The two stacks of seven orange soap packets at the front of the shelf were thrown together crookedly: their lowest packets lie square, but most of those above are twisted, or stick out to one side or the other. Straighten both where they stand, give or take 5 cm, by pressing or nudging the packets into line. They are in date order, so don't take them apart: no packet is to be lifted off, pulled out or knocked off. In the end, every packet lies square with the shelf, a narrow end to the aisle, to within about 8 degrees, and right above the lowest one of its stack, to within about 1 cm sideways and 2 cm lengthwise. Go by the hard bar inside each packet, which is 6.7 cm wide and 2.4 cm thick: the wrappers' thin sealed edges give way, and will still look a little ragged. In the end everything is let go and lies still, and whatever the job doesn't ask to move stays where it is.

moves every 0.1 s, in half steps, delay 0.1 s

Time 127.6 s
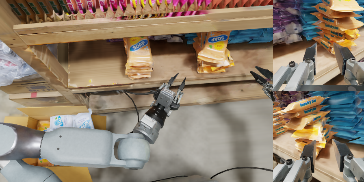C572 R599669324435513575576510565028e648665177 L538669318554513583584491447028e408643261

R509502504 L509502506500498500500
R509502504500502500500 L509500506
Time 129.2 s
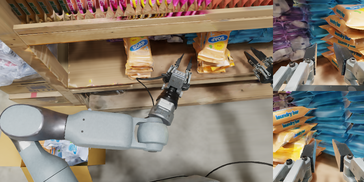C572 R595666342445506584584504554028e654665191 L543666337541506591591496459028e423643273

R471492553504512499500 L506492564506486501500
R474494552502512498500 L501494565504484501500
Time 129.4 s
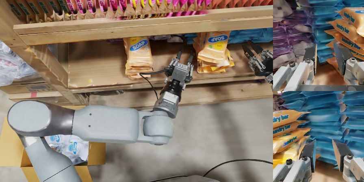C572 R593665349451505587587502549028e656665196 L544665344537505593593498464028e427643276

R479494563504518501500 L501494569502480500500
R477496555502514500500 L500496565502482502500
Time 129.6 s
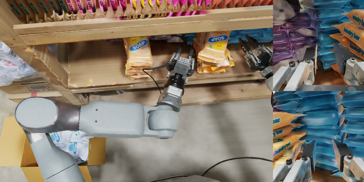C572 R591664355456504590590501544028e658663202 L544664350531504595595498469028e431644278

R461502523 L525498538502490502500
R449498500 L548500515
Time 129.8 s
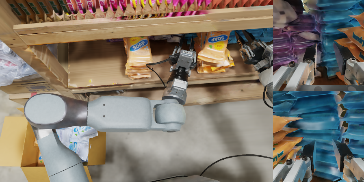C572 R589664360460504592592501540028e659662209 L545664356526503597597499474028e437644281

R434498483 L564500496e559522522
R429498478 L562500494e557526519
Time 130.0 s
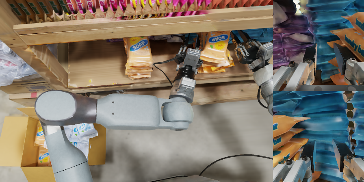C572 R584664359461504592592501539028e660661212 L551664356525503597597499475028e443645283

R485500485 L514500492
R540500496 L465500493
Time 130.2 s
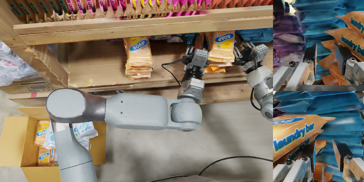C572 R579664358461503592592501539028e660660213 L555664356524504597597499476027e446647284

R569500501 L443500491
R558500505 L461500490
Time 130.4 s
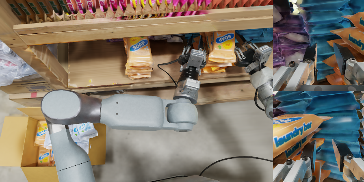C572 R583664357459504591591501541028e659661209 L551664355524504597597499476028e443648283

R541528508496504499500 L485526495496502499500
R529554508490500498500 L498552502490502500500e490532498
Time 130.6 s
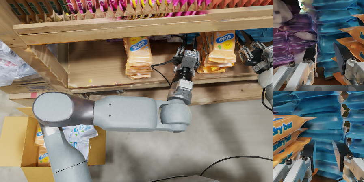C572 R589664358460504591592501540028e659662207 L547665355525504597597498475028e439648282

R527552507490500500500 L495552505490500500500e494532499
R517552507488502500500 L495552505488500500500
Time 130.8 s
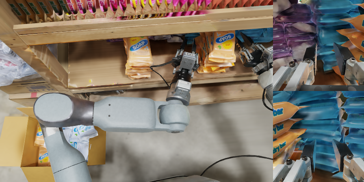C572 R591670358459507591591502541028e659662207 L547670355525507596597498475028e438651282

R505558505486502499500 L495556505486500499500
R501558504484500499500 L493558505486500499500
